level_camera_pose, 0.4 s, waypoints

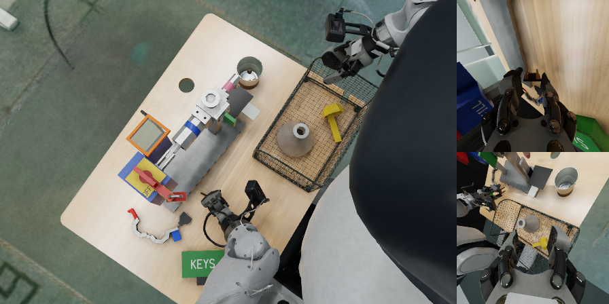R 243 865 380, -68 70 -21, 14 41 90, 61. L -42 1057 74, -43 71 56, 43 71 -57, 33. Camera 1107, 0 98 20, 100 0 0
R561716345432570479514541590061 L489764268457571556543571443033

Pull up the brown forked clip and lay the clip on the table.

R561716345432570479514541590062 L490765269457571556543571444046
